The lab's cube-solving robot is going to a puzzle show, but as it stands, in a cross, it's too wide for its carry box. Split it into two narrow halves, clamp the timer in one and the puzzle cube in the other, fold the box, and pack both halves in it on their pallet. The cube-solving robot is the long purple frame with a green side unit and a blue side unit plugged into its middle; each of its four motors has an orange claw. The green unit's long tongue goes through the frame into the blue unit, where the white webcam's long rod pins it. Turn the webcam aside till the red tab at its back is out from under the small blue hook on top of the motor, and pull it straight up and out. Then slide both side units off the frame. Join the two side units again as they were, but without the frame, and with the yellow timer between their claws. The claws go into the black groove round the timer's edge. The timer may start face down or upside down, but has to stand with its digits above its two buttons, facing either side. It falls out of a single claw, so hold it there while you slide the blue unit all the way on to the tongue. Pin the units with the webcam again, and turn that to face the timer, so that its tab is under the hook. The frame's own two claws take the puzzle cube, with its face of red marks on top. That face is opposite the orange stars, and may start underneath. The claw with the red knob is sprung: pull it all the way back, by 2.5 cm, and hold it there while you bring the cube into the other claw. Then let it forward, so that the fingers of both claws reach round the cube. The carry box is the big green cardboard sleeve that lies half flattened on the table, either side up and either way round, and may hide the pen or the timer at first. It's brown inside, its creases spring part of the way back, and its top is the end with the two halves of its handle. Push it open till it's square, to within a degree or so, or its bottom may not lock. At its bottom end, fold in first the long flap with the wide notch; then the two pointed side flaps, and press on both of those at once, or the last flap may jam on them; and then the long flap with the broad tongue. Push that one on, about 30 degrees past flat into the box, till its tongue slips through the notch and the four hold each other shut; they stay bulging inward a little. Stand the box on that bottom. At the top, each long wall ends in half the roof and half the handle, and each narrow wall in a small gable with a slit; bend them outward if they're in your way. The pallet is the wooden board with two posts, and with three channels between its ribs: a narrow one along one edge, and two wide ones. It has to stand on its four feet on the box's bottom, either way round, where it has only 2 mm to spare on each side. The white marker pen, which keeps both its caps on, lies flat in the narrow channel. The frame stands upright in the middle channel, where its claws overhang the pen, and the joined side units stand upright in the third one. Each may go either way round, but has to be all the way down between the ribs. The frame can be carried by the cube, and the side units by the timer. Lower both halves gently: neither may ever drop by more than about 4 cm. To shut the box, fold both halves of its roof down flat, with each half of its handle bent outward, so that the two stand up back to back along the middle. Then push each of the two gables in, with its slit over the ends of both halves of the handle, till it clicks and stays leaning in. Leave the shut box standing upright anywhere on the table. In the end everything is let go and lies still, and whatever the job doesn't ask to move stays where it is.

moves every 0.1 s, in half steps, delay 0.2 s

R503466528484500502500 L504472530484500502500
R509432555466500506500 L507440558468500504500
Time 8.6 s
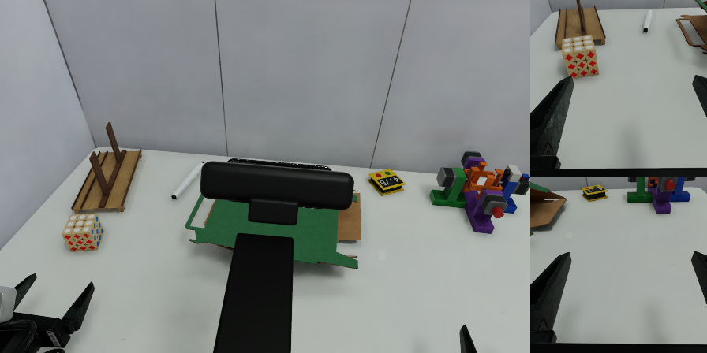C539 R584621311517504598599501483094 L421621332513508599599500487094

R513436575463500506500 L511442575462500505500
R514456581466500506500 L514460583464500504500
R511474577468500506500 L512474585466500504500
R510488549478500503500 L507488560476500503500
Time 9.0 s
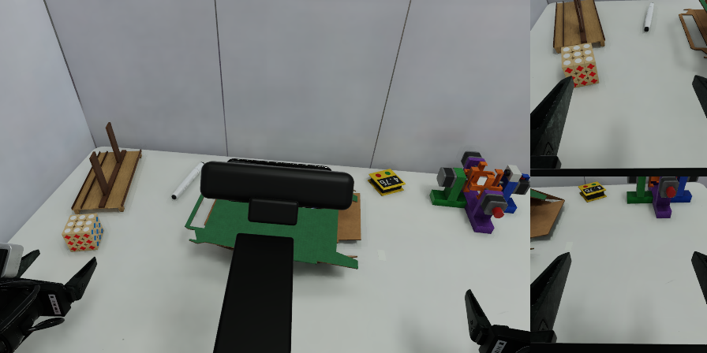C539 R586609320517519597598501483094 L422613341512522597599500487094

R506494554482498502500 L503496560480498502500
R510500563482500502500 L508500568480500502500
R511500579478500503500 L512500581478500503500
R506504554484500502500 L507502558484500502500
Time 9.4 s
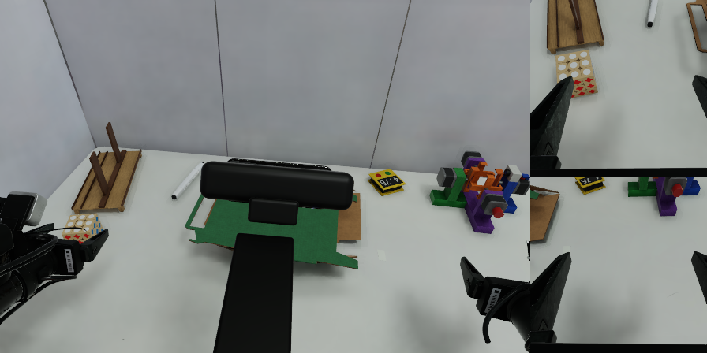C539 R588606332516532593598501482094 L423610352512537592599499488094

R500514552490498501500 L515512557488504503491
R493522561494496501500 L520516564488506503491
R493532573490494501500 L527522575486506504495
R494530549490496499500 L519520554490504503500
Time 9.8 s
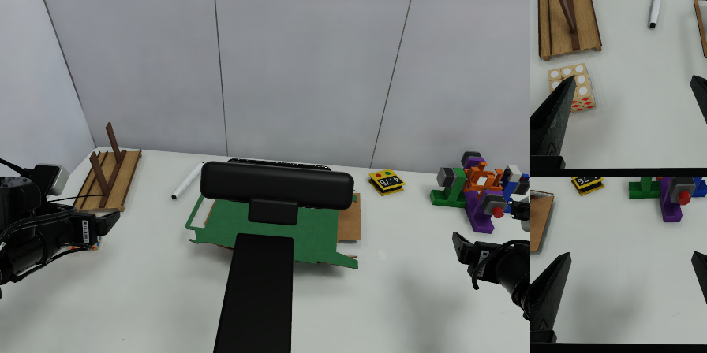C539 R589606343516538591598501482094 L425611363512546588599499487089

R494530549490492499500 L520522552490506501490
R491530559490486499500 L523522560492506501490
R492538571488484499500 L529526573490508503494
R496532549490490499500 L522524552490506503500
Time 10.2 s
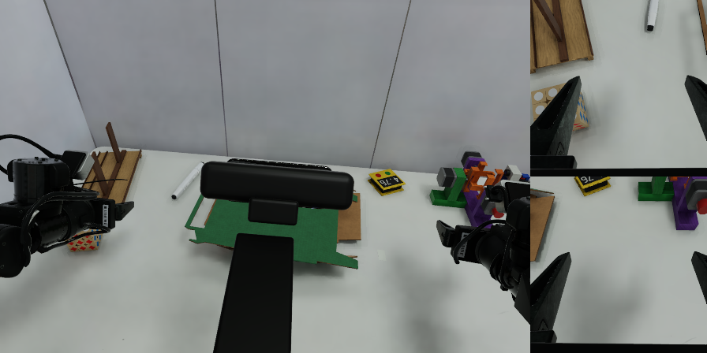C539 R588610354512543590599500487094 L429614374514551585599500484080

R494530549490490499500 L522522552492506503490
R489530558488486497500 L527522561492508503490
R486536572486482498500 L531528573490508503494
R490532550488488499500 L523524554492506501500
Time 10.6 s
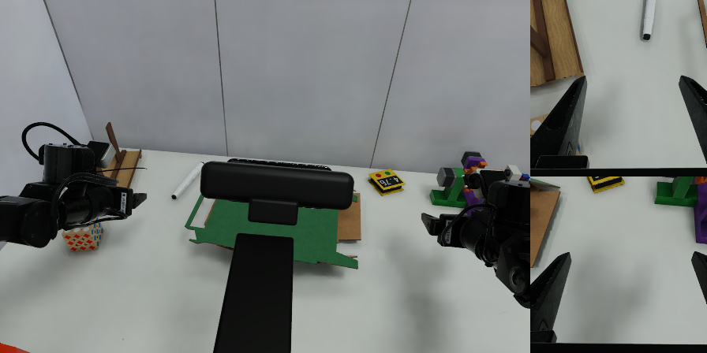C539 R586615365504548588600499496094 L433618384516556581598501481070

R492530549488488499500 L522524552492506501490
R489532558488486499500 L527524559492508503490
R488534572488484499500 L531528571490508503494
R490532550488488499500 L524526551492506501500
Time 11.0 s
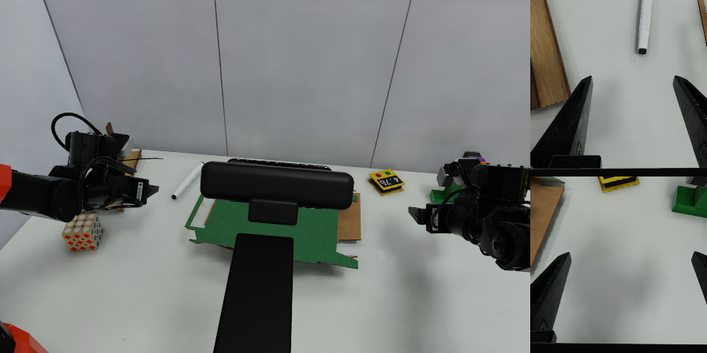C539 R585620376497554584600498505094 L437622394518560578597500477061

R492528549490488499500 L522526552492506501489
R489530560490486499500 L527526559492508503490
R491532574488484499500 L531528573490508503494
R492532549488490499500 L524526551492506503500
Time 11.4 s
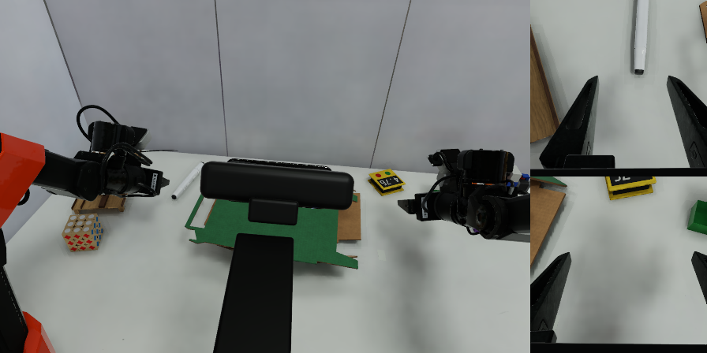C539 R583624387490559580599498514094 L441626404520564574596500473051

R494528551492490499500 L524526551492506503490
R495530559492486499500 L527526559492508501490
R494530569492486499500 L530528569492508501494
R498532549490492499500 L522528550492506503500
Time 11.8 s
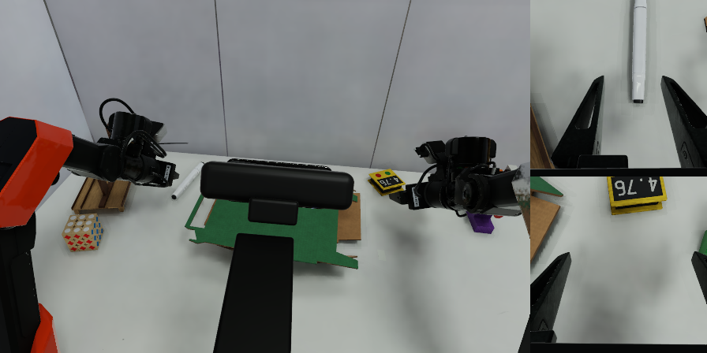C539 R582629398484564576598498522094 L445630415522568570595500470041

R497526543492492499500 L515518526
R499520538494490501500 L509508509
R498516536496492500500 L507500505
R501520528494496499500 L504498503
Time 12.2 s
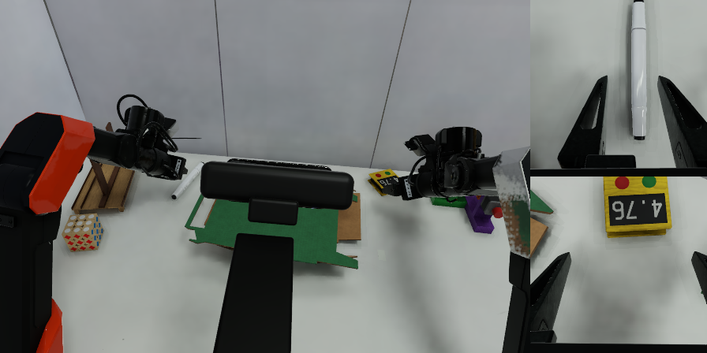C539 R582633408480567571596499529094 L448634422523572566594500467038

R501516522496496498500 L504496503
R500512518498496500500 L504498503
R500512516496496500500 L504498503
R500512514 L504498502
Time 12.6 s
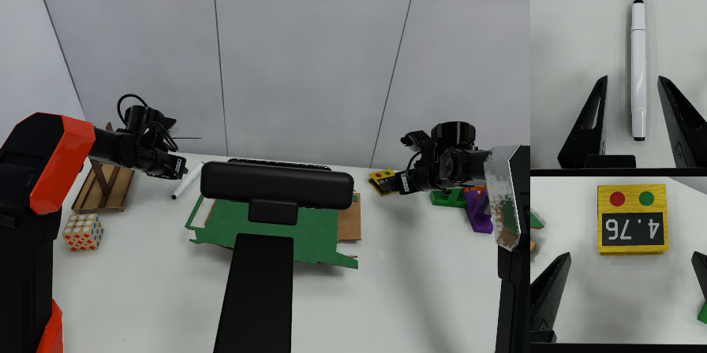C539 R582635413478569569595499531094 L448634422523571566594500467038

R500510514498496500500 L504498503
R497510512 L504498503
R499510508 L504498503
R498508504 L504498502
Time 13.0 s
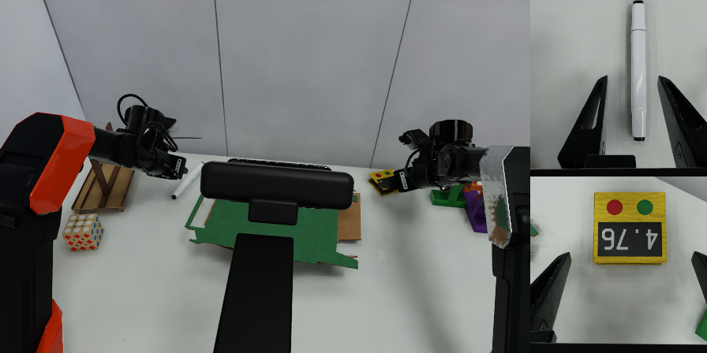C539 R582637416476569568594499533094 L448634422523571566594500467038

R500506500 L504498502
L504498502
R498504498 L504500502
R498504498 L504498502
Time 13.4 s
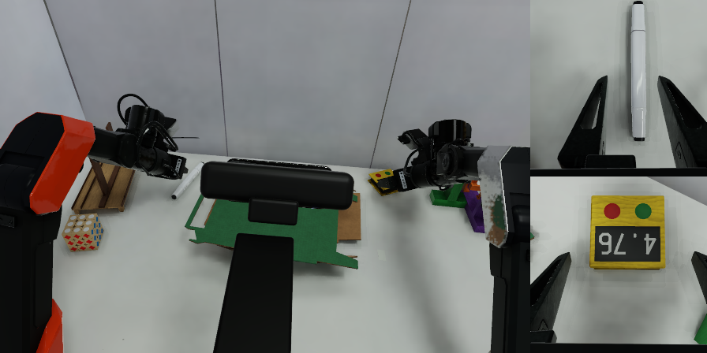C539 R582637417476569568594499534094 L448633423523571566594500467038

R498504498
R498504498
R498504498
R498504498
R498504498
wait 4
R492522517498498500500 L510520515
R484544536 L520538530
R481554541 L524554535
R484554534 L522560534
R492526519 L513550523
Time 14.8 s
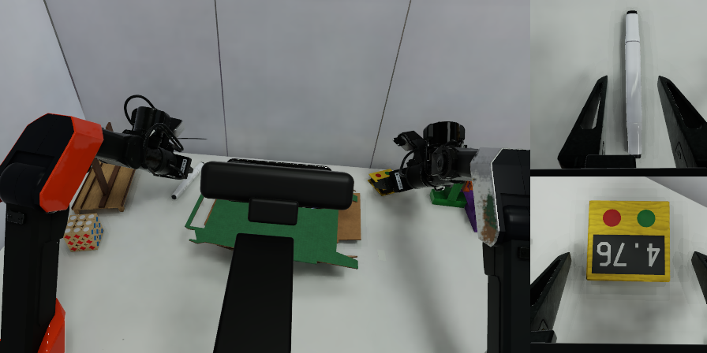C539 R581642421475570567594500535094 L451637426525570567594500465038

R497506508 L505544511
R498502500498502498494 L498526504
R500502502500502498494 L498512500
R498502500500500500488 L498504498
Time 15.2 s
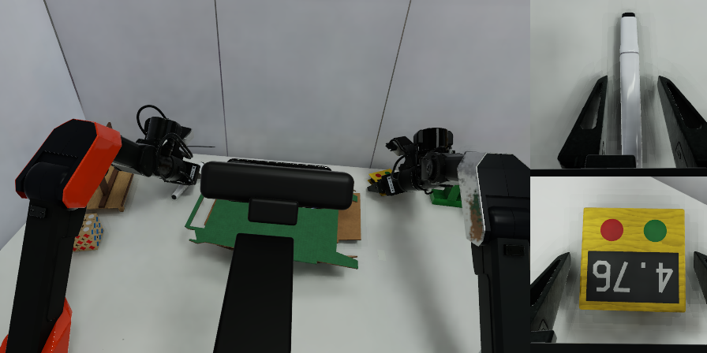C539 R579647424475570567594500535093 L454644430525571566594500465038

R498502500500500500488
R498502500500500500488
R500500500500500500488
R500500500500500500488
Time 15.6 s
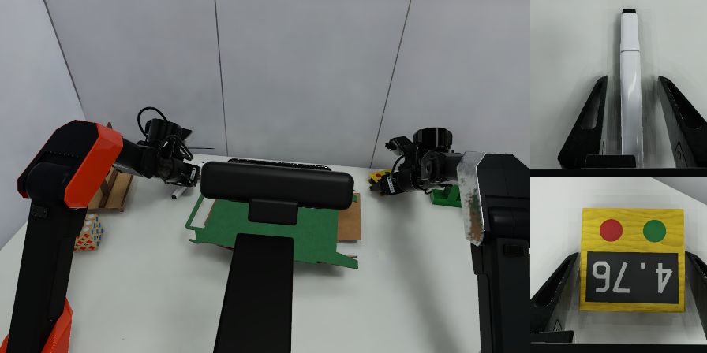C539 R579647424476570567594500535078 L454645430525571566594500465038

R498502500500500500488
R500500500500500500488
R500500500498500500494
R500500500500500500494
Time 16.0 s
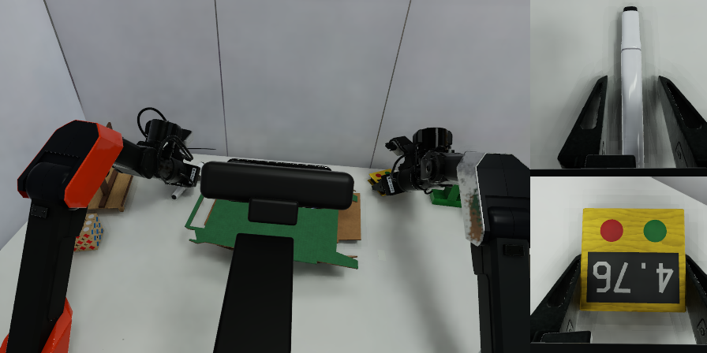C539 R579647424476570567594500535067 L454646430524571566594500465038

R500502500500500500494 L500500500500500498494
R498502500500500500504 L500500500500500498494
L498500500500500500488
L498500500500500500488
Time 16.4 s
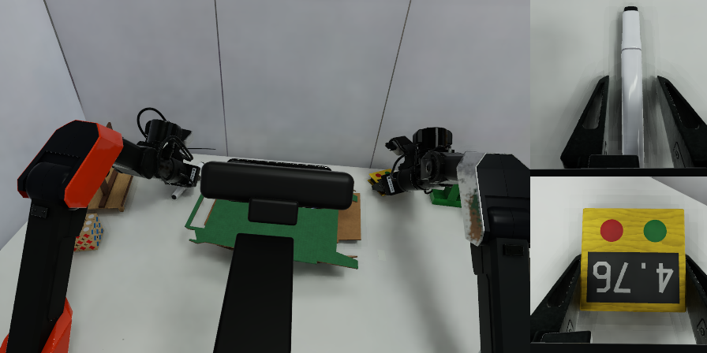C539 R579647424476570567594500535067 L454646430524571566594500466034

L498500500500500500488
L498500500500500500488
L498500500500500500489
L498500500500500500491
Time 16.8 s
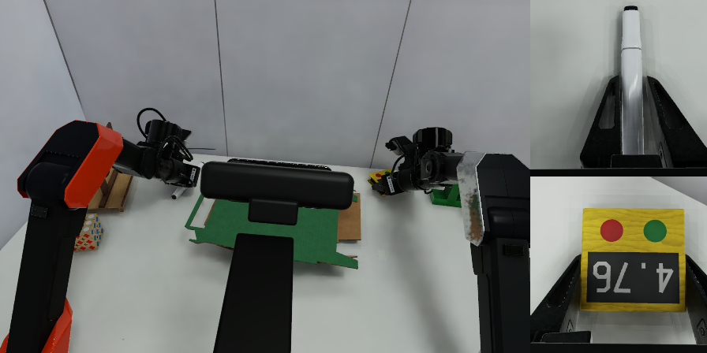C539 R579647424476570567594500535067 L454646430524571566594500466018

L498500500500500500492
L500500500500500500495
L500500500500500500504
hold
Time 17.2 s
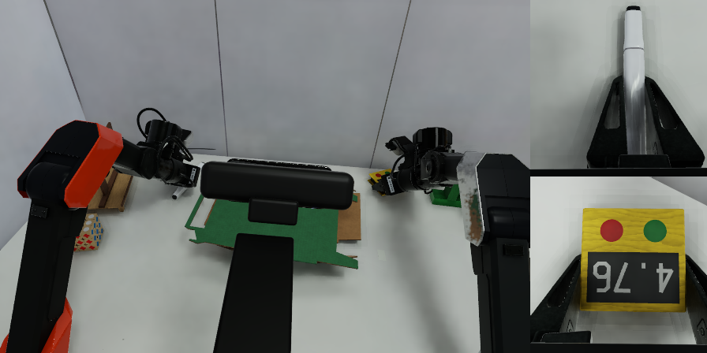C539 R579647424476570567594500535067 L454646430524571566594500466014

hold
R500470500
R500440500
R502418502
R503408508509494493500 L496456502
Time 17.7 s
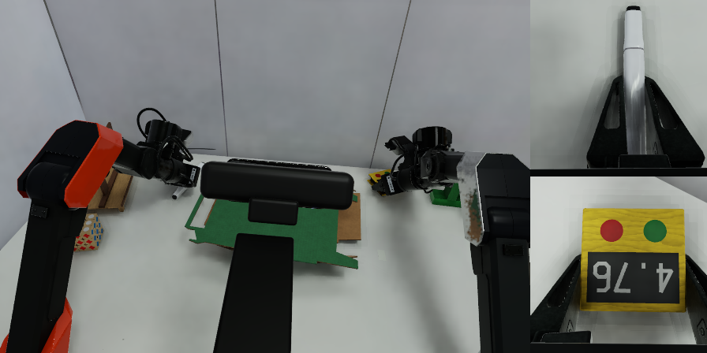C539 R579646423475572565594501535067 L454646430524571566594500466014

R503404508512486486500 L492412503500498500500
R503430506514484484500 L473400509504494498500
R503456506512484484500 L454408518509492495500
R502478502508484485500 L441436513503490496500
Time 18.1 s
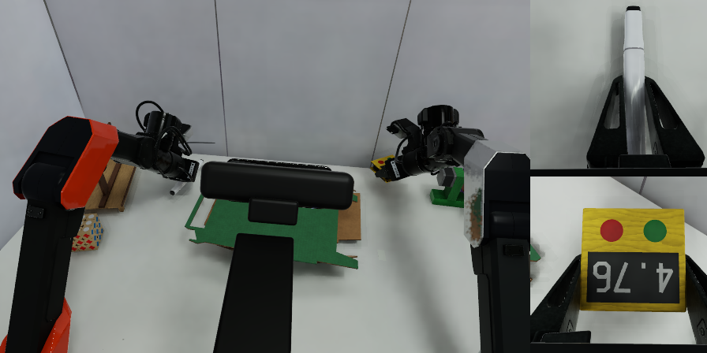C539 R579633424475572565591495541067 L453639429524573564594499466014

R502482504510482483500 L439448509500490498500
R502486504510482483500 L439448509502492500500
R502488502508484485500 L437446510504492500500
R502488502513472472500 L434448508504490500500
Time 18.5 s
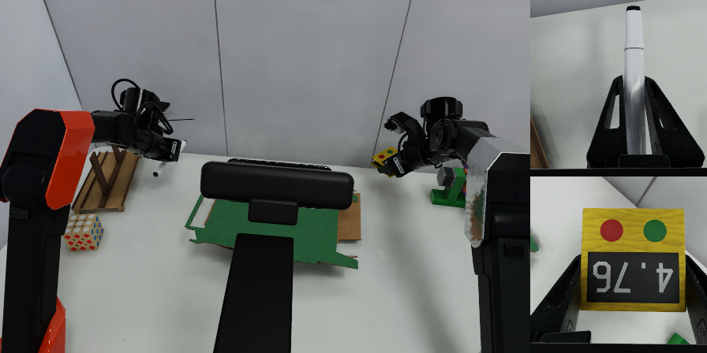C539 R579630424475571565585483550067 L444629431521572566596498472014

R502488502517458460500 L432450508504490502500
R502490502519454459500 L434452508504490503500
R502490502519454459500 L433454510504490503500
R504490502519454457500 L431456512502490502500
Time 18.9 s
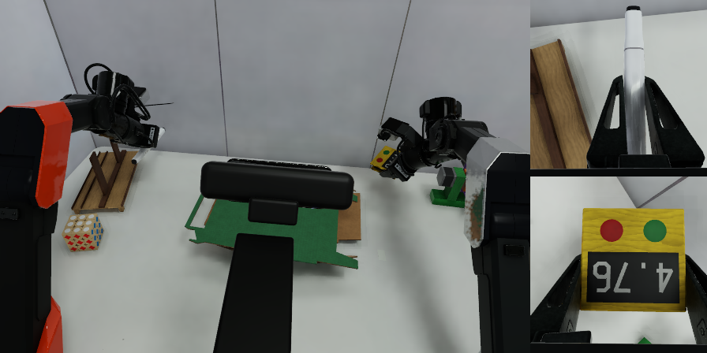C539 R578630424475572565562460567067 L430619433516571569598499478014

R504486502519456457500 L431460512502490502500
R504484502519454457500 L429472516502488502500
R504482500521452455500 L428480519502486502500
R504484500519454457500 L426482519502486502500
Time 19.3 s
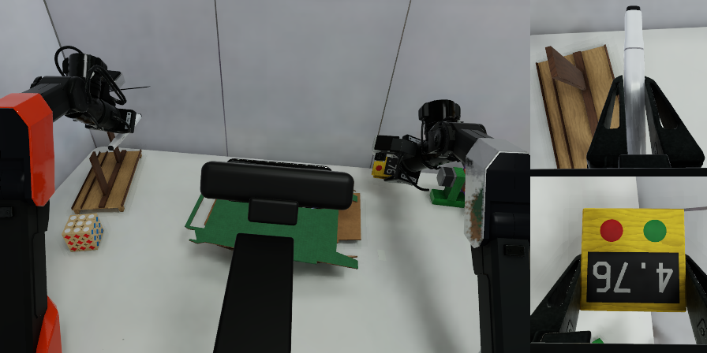C539 R578631424475572565521439576067 L417610435510570571599501485014

R504484500521454457500 L425502517502484500500
R504484502521452455500 L425520517502482496500
R504484500519456459500 L433530512500484496500
R504484502519456459500 L446548502498488496500
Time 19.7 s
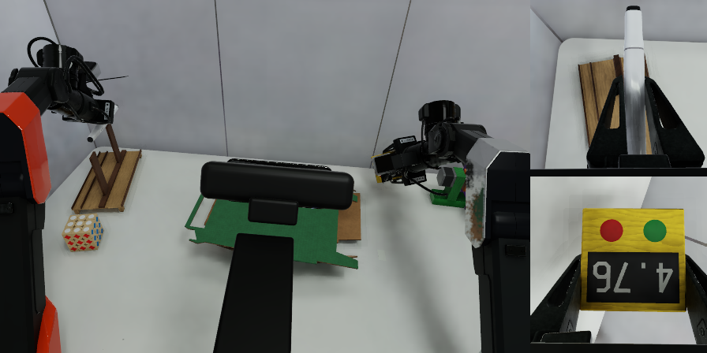C539 R578631424475572565473431567067 L404607438503568573600502495014

R504484502519454457500 L457562493496490498500
R504484502519456459500 L464570486494490499500
R519484476511482471500 L470566481496492498500
R534482450502506480500 L475564479
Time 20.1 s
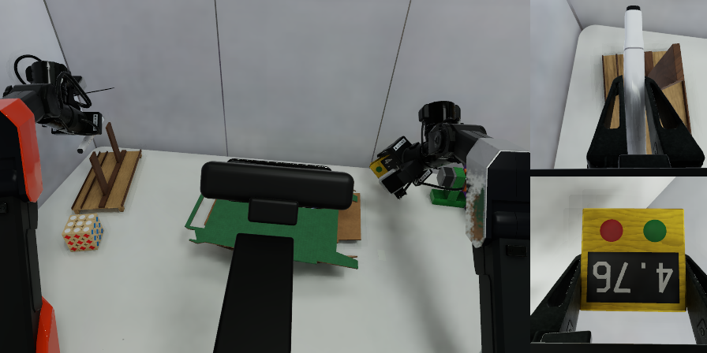C539 R578631424475572565433439542067 L394618438498569572600500503014

R541476435498514482500 L477566475496496500500
R543468434500516482500 L486540484
R544472432500516480500 L495512493
R541476435500516482500 L498494500
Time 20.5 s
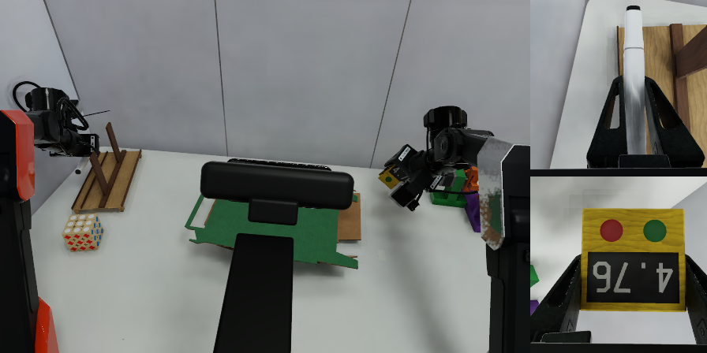C539 R583631415487576564424450543067 L389631435496571570600499506014

R541478435498516482500 L498492502
R540480433498516482500 L498494502
R541480435498516482500 L498496500
R541478435500516482500
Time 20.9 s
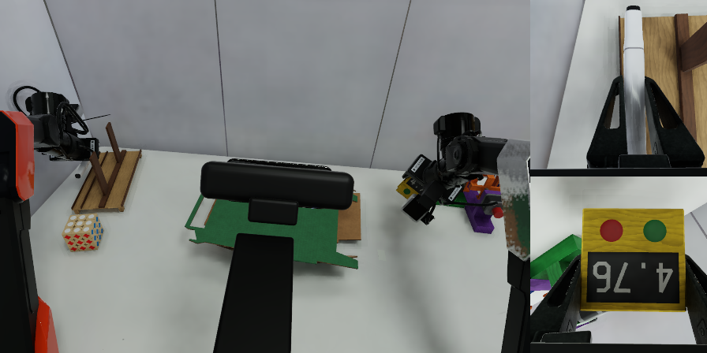C539 R590630402503579561424462552067 L389632434496572570600499507014

R542478433500516482500 L498496500
R541480435498514482500 L498494502
R541480435498514482500 L498494502
R540482433500516482500 L498496500
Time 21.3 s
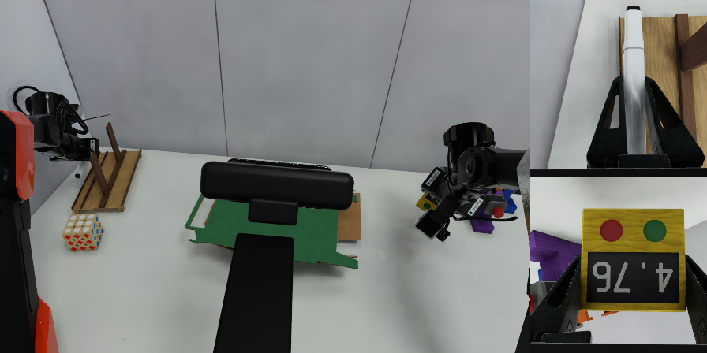C539 R597629390519580557425474561067 L389632434496571570600499507014

R541482435500516482500
R541480435498516482500 L498496500
R540482433498516480500 L498496502
R539482435500516482500 L498494502
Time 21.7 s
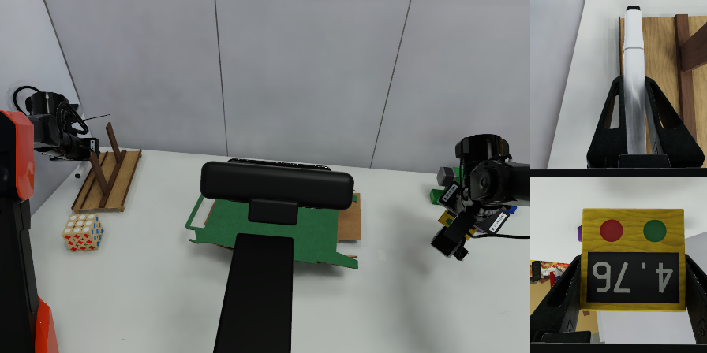C539 R604628377534578552429485569067 L389632434496571570600499507014

R539484435500516482500
R541482435500516482500
R537484437498514482500
R526484461501510488500
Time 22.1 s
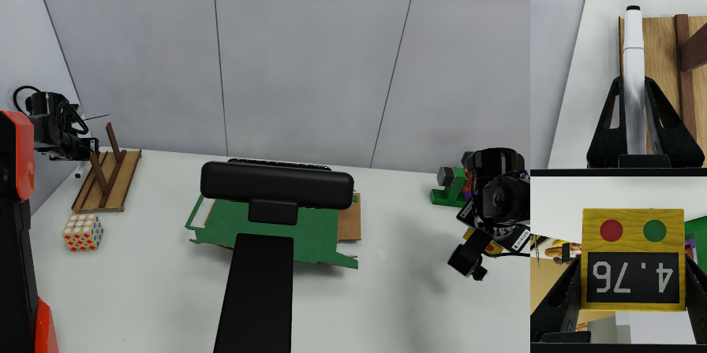C539 R612626365549575545436496576067 L389631434496571570600499507014

R512506484503504496500
R506522497
R506530497
R504524498
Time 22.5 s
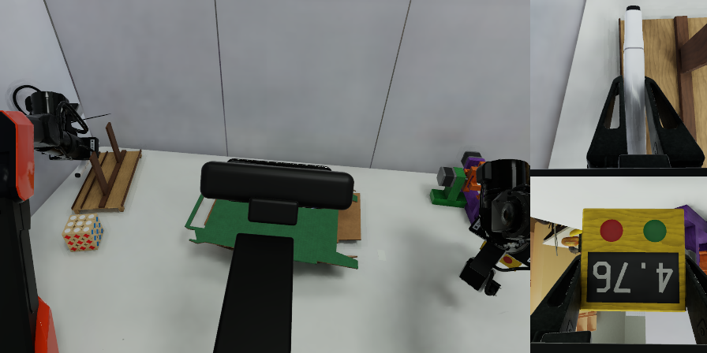C539 R615627358556571542439500579067 L389631434496571570600499507014

R504520500
R504514500
R504512502
R504512500
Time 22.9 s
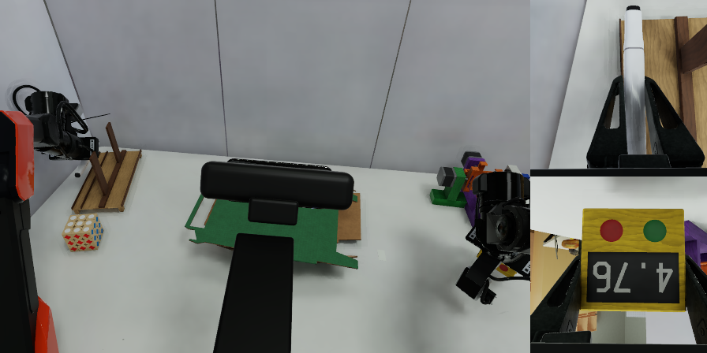C539 R615632358556571542439500579067 L389631434496571570600499507014

R504512500
R504510500
R504504502
R504500502
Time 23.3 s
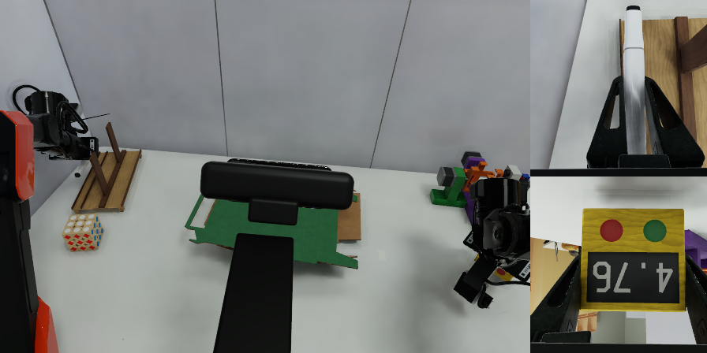C539 R615635358556571542439500579067 L389631434496571570600499507014

R504496502
R504496502
R504494502
R504494500
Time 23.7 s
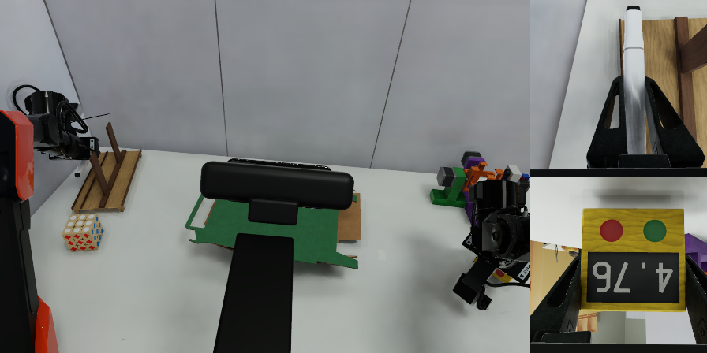C539 R615636358556571542439501579067 L389631434496571570600499507014

R504494500
R504494502
R504494502
R504494500
R504496500
R504494502
R504494502
R504502502 L502522502
R504510500502502502500 L504542503500496500500
R504516500 L506550501
R506516499 L506546499
R506508501502502502500 L506536501
R506500499 L506532499
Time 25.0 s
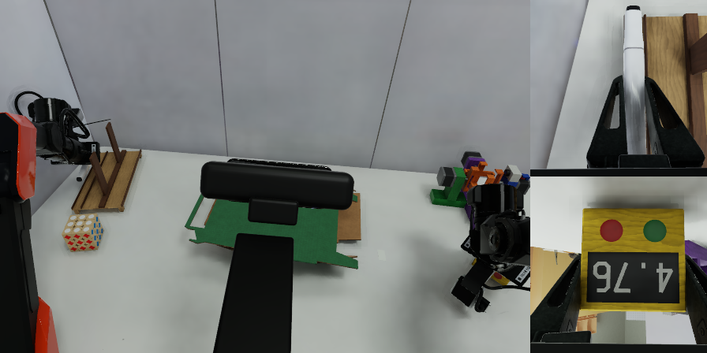C539 R615638358555572542439500579067 L388635435494570571600500508014

R504500500502502502526 L504524500
R504500500502502502526 L506518497
R504498500500502500518 L504510500
R504496500 L504508500
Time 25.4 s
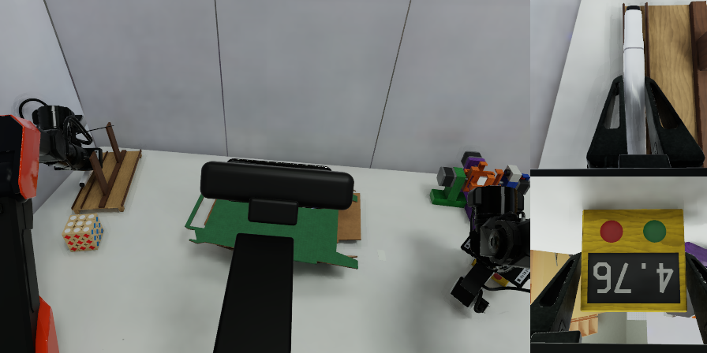C539 R616639358555572543439499579083 L389639435494570571600500508014

R504496500 L504506502
R504496502 L504506502
R504496502 L504506500
R504496502 L504508500498500498514
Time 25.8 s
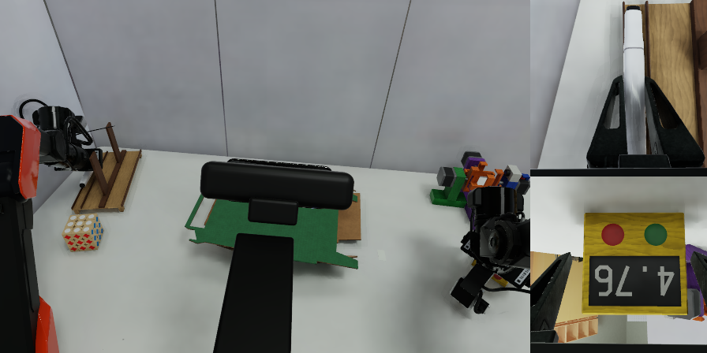C539 R615639358555572542439499580093 L389639435494570571600500508014

R504496502 L504508500498500498512
R504496502 L504508500498500500507
R504496500 L504508500
R504496500 L504508500
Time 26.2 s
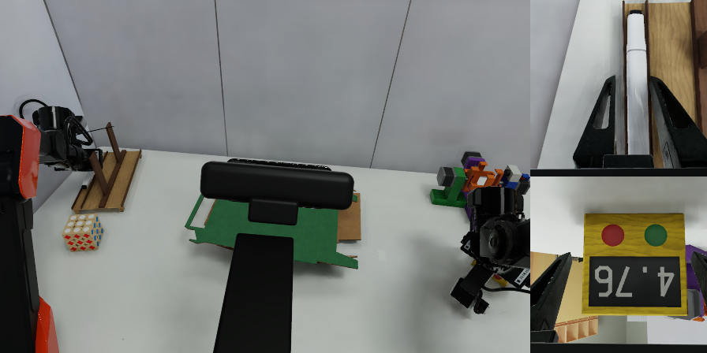C539 R615639358555572542439499580093 L389639435494570571600500508026

R502496500 L504508500
R491470491 L506508501
R478444481 L504506502
R469424479 L502504500
R479440490508500499500
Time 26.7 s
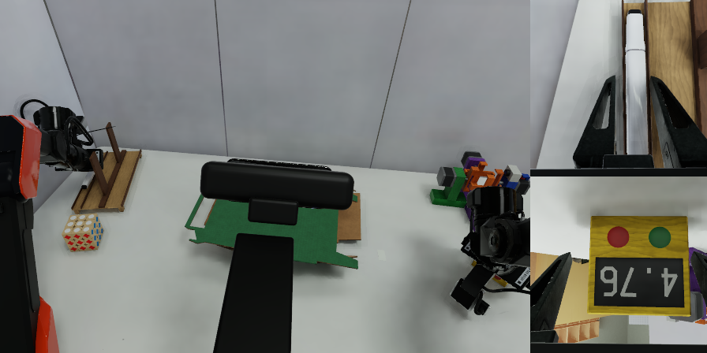C539 R615638356555573540440501580093 L389640435494571570600500508026

R473444493505504507500 L500460500
R463438492502508518500 L500416500
R463448506503508524500 L502394502
R472464515505508526500 L506392501506500499500
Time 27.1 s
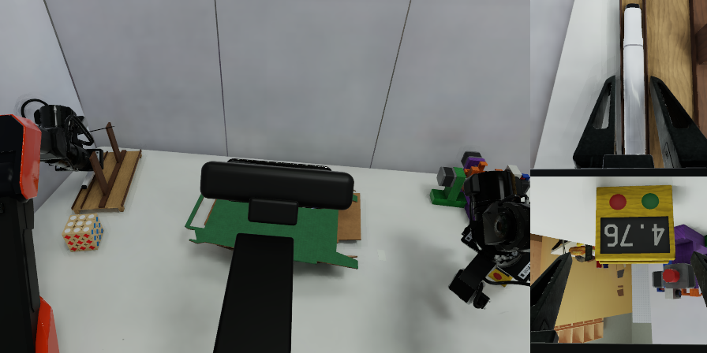C539 R609628353553575539443498582093 L389638434495573568600500508026

R481484512500508520500 L506428497
R482490514499510524500 L514458486502498500535
R474490517498512532500 L525478475500496498535
R476488519498512530494 L541492453498498498540
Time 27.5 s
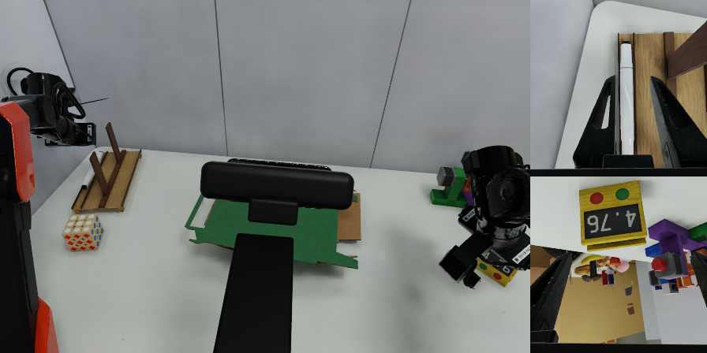C539 R603622354542583537449488585093 L390621434494571570600500509032

R482490516499512526494 L545494440498498498525
R484492514499512524488 L545498434496498498514
R484490514499512524488 L536498431
R484490514499510524488 L527500426498498500500
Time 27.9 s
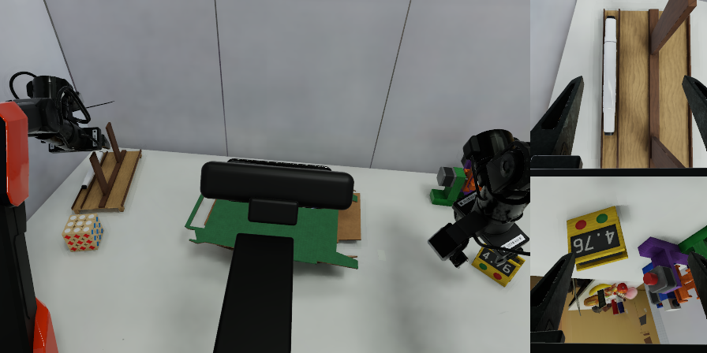C539 R598621357527591533459480589086 L397621426494573568599499511079

R486492514499510522488 L521504423
R485492512499512522488 L517502423
R484492514499512524488 L513506422500500500500
R484492514499510524488 L509508422
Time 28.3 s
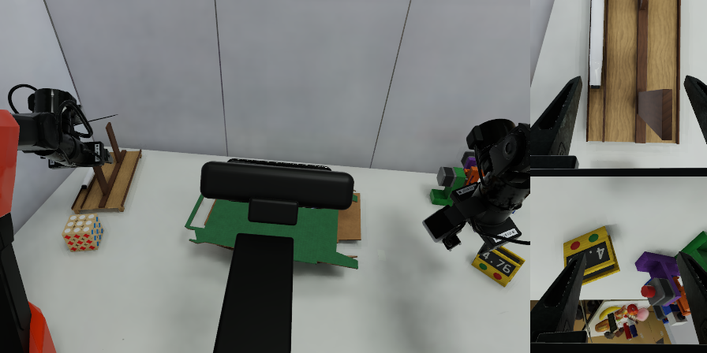C539 R594620359513595530469475592068 L402623412493575566599499512081

R484492514499510524488 L509508422500500502500
R483492512499512524488 L509508420
R483490512499512522488 L507508423
R484490514499510522488 L507510425
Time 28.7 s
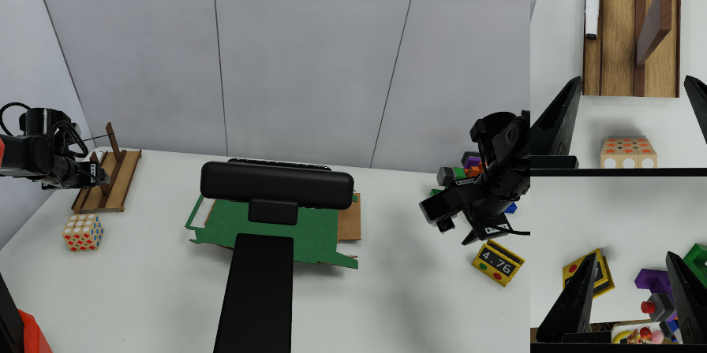C539 R589619362498596528480472594051 L404626398493576565599499512081

R484492514501510524488 L509512422500502502500
R486492514499512524488 L507512423
R485492512499512524488 L507510425500500500500
R484492514499512524488 L505510423500500498500
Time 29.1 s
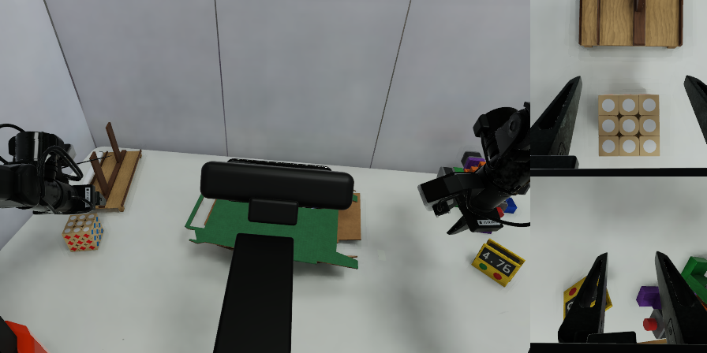C539 R585618364484595527492471595033 L406629384492576564599500511081

R483492512499510522488 L505510425
R480490515499512528488 L502504453
R476488517498516534491 L502500482
R476488517498516534493 L502498496
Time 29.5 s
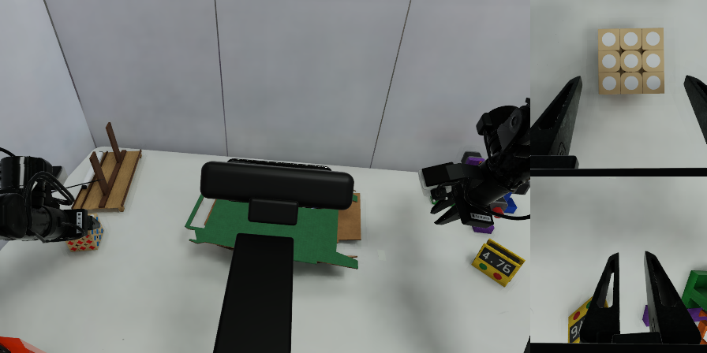C539 R581616366469591528504472596015 L406631370493577564599500511081

R476490519498516534495
R474490519498516534500
R476490519498516534500
R474490517498514536500
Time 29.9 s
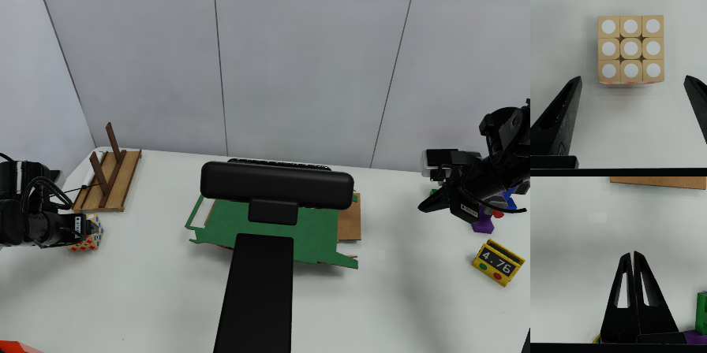C539 R575614370450581530521477595000 L407631369493577564599500511081

R476490517498516536500
R478492515498514532500
R481492510499512526500
R485492508499510522500
